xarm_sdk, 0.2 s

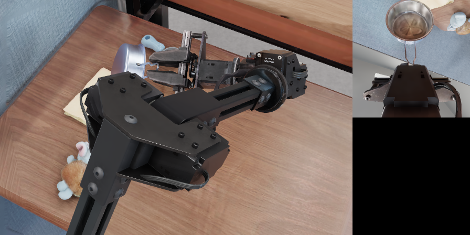R 333 57 166, -26 95 -15, -84 -30 -45, 14. Camera 11 -137 633, 48 25 -84, 47 -88 0
arm.set_servo_cartesian([332.5, 57.2, 166.0, -108.9, 61.7, -1.8])
arm.set_gripper_position(216)

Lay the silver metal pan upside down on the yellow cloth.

arm.set_servo_cartesian([340.7, 71.3, 158.4, -97.0, 70.5, 7.6])
arm.set_gripper_position(125)
